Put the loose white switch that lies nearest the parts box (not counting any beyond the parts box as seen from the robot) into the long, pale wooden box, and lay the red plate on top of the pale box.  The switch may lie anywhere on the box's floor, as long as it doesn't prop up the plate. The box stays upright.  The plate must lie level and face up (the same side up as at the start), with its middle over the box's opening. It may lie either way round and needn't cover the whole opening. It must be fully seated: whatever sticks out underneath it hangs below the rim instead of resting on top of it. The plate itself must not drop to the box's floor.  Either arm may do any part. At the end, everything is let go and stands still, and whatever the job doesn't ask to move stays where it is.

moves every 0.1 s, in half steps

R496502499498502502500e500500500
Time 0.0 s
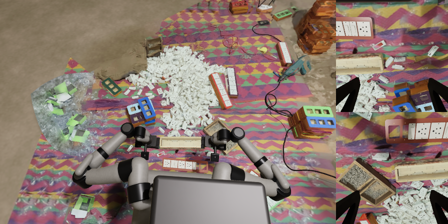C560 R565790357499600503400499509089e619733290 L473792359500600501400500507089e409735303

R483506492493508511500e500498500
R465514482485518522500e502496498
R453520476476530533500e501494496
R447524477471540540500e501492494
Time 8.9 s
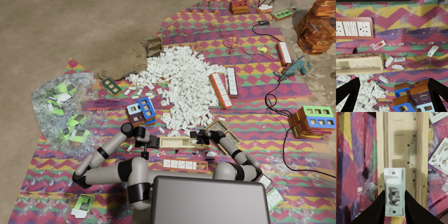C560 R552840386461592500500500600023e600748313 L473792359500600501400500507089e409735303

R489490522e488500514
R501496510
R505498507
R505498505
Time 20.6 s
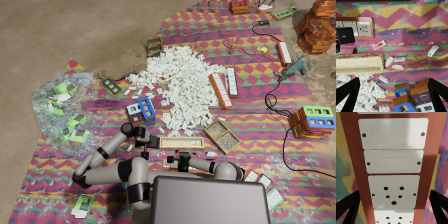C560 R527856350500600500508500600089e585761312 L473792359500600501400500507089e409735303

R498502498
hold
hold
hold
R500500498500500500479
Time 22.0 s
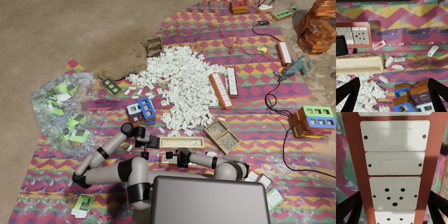C560 R525839354499600502506498600081e588754317 L473792359500600501400500507089e409735303

R506484503
R503498494
R503500490
R503500490
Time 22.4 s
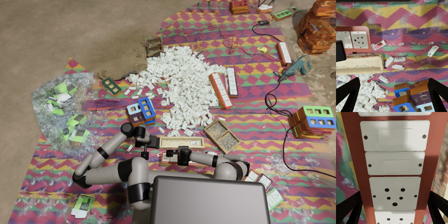C560 R526838355499600503506497600081e589752318 L473792359500600501400500507089e409735303

R503500490
R503500494
R501500496
hold
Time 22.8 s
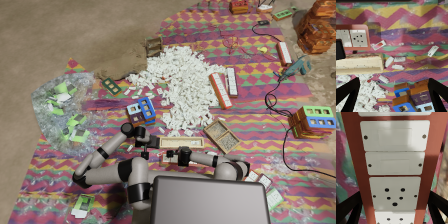C560 R526838354500600501506499600081e589752317 L473792359500600501400500507089e409735303

hold
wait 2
R499502510500498500490e497498504
R497508537502496500490e486498514
R493514571e473498526
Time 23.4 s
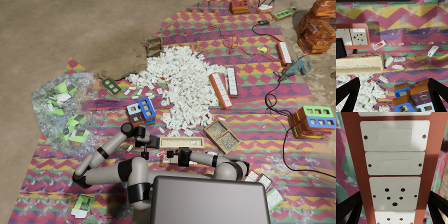C560 R527841355501600498506502600081e587752319 L473792359500600501400500507089e409735303

R488508608506496501490e460494537
R483496633510494503490e453490542
R484492629506492501490e449488543
R486492613502492500490e447488541
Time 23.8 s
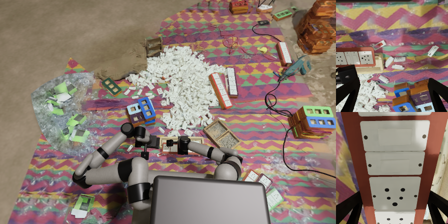C560 R526843376501600500502500600081e580750325 L473792359500600501400500507089e409735303

R486488597500494502490e450486537
R486486576e461486527
R490488550502496502490e474490517
R491492523e487496508
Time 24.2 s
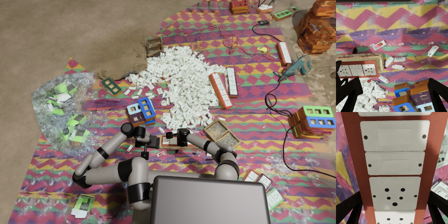C560 R525842388500600499500501600081e573749330 L473792359500600501400500507089e409735303

R493494511
R495494511
R495494511
R495494511
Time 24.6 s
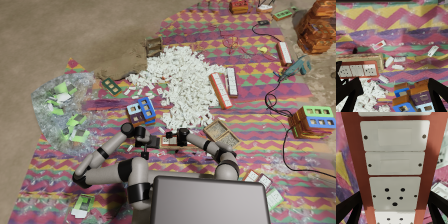C560 R525841388500600500500500600081e573749330 L473792359500600501400500507089e409735303

R495494509
R499496504
R502498504
hold
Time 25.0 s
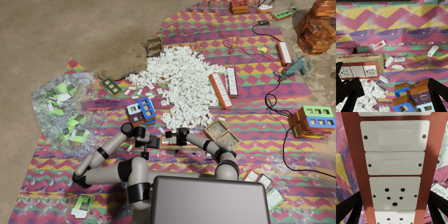C560 R524841389500600500499500600081e573748330 L473792359500600501400500507089e409735303

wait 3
R502504500
R502510500
R500512500
R494514499
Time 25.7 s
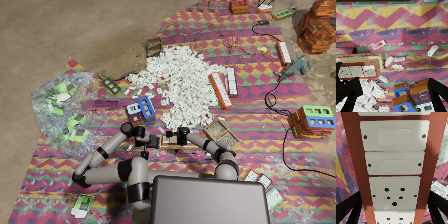C560 R525842390500600500500500600081e572749331 L473792359500600501400500507089e409735303

R492512497
R492512499500502500490
R494512499
R494512499
